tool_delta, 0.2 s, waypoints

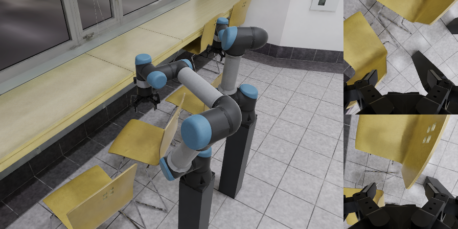R 308 1021 1937, -10 99 4, 94 11 -31, 85. L -133 931 1214, -1 100 -2, 98 1 21, 85. Camera 1249, 0 62 78, 100 0 0

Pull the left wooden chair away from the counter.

R581570543504502526500 L500500500
